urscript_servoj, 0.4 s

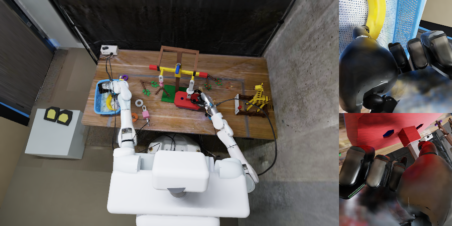R joints -69 -37 -11 -111 -10 2 -3, 523 -96 131, 28 82 -50, -96 27 -9, 36, tips -29 -138 240, -28 -185 241, -7 -144 142, 13 -145 137, 32 -150 128. L joints 35 10 -8 -82 121 18 -68, 543 535 68, -30 23 -93, 46 88 7, 54, tips -38 137 234, -39 202 235, -12 152 144, 5 158 133, 24 163 123. Camera -47 28 1254, 36 2 -93, 6 -100 0
servoj([-1.2117, -0.6476, -0.1912, -1.9426, -0.1793, 0.0374, -0.0554]) # right
rq_move(159) # right
set_thumb([-0.029, -0.138, 0.240]) # right
set_index([-0.028, -0.185, 0.241]) # right
set_middle([-0.007, -0.144, 0.142]) # right
set_ring([0.013, -0.145, 0.137]) # right
set_little([0.032, -0.150, 0.128]) # right
servoj([0.6168, 0.1785, -0.1363, -1.4329, 2.1067, 0.3179, -1.1932]) # left
rq_move(111) # left
set_thumb([-0.038, 0.137, 0.234]) # left
set_index([-0.039, 0.202, 0.235]) # left
set_middle([-0.012, 0.152, 0.144]) # left
set_ring([0.005, 0.158, 0.133]) # left
set_little([0.024, 0.163, 0.123]) # left

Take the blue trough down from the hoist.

servoj([-1.1697, -0.6090, -0.2486, -1.9054, -0.2134, 0.0354, -0.0796]) # right
rq_move(255) # right
set_thumb([-0.023, -0.152, 0.234]) # right
set_index([-0.023, -0.167, 0.235]) # right
rq_move(104) # left
set_thumb([-0.038, 0.138, 0.234]) # left
set_index([-0.039, 0.201, 0.235]) # left
